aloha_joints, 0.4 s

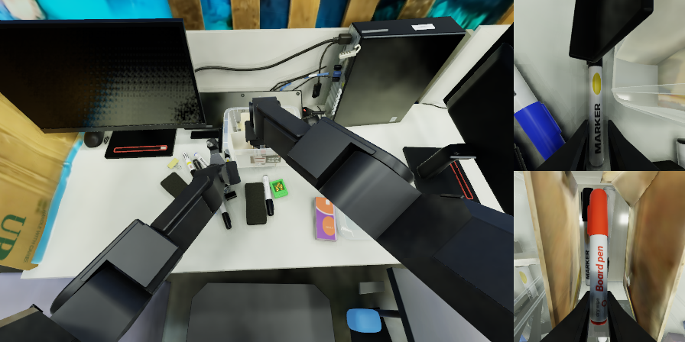R joints -46 -9 49 -34 -37 -29 69, 645 7 78, 8 0 -100, 8 -100 1, 17. L joints 16 -9 -33 69 41 30 -35, 580 113 18, 55 -14 -82, 13 -96 26, 20. Torso joints 12. Base. Camera 220 22 653, 50 0 -86, 1 -100 0
[0.271, -0.154, -0.583, 1.209, 0.717, 0.522, -0.611, 0.20, -0.809, -0.163, 0.861, -0.590, -0.654, -0.505, 1.201, 0.17, 0.012, 0.000, 0.000, 0.000]

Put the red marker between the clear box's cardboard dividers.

[0.271, -0.154, -0.582, 1.208, 0.719, 0.519, -0.609, 0.10, -0.810, -0.164, 0.859, -0.578, -0.654, -0.506, 1.200, 0.32, 0.012, 0.000, 0.000, 0.000]
